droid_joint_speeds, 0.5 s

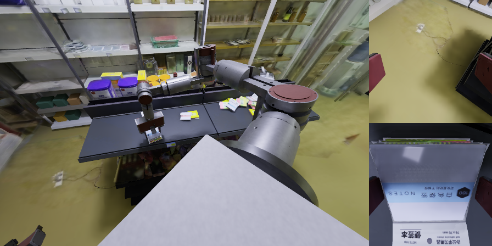R joints -13 64 -1 -82 73 80 -102, 513 -286 49, 12 -3 -99, 34 94 1, 84. L joints -81 -89 102 -101 16 46 -19, 560 433 -93, 75 3 -66, 3 -100 -1, 84. Torso joints 392. Base. Head -49 49. Camera 38 -43 700, 44 -51 -74, -75 -67 2

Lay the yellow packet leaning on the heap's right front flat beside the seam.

[0.06, -0.02, 0.01, -0.04, 0.05, 0.06, 0.00, 0.00, 0.00, 0.00, 0.00, 0.00, 0.00, 0.00, 0.00, 0.00, 0.000, 0.000, 0.000, 0.000, 0.00, 0.00]
